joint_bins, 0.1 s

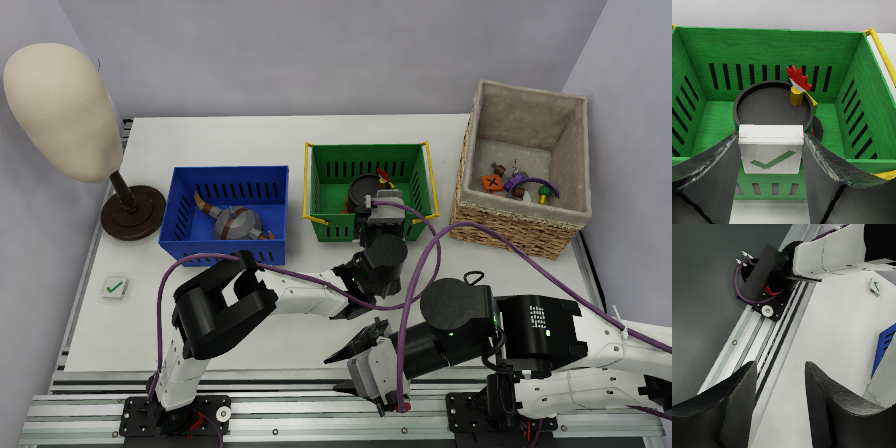R joints 83 53 64 -32 -19 -31, -5 4 319, -22 91 -35, 85 36 39, 34. L joints -64 118 71 46 -64 -2, 358 -79 173, 100 0 0, 0 -100 2, 42. Camera -162 3 941, 53 0 -85, -1 -100 0

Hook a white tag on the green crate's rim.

128 128 128 128 128 128 91 128 128 128 128 128 128 0
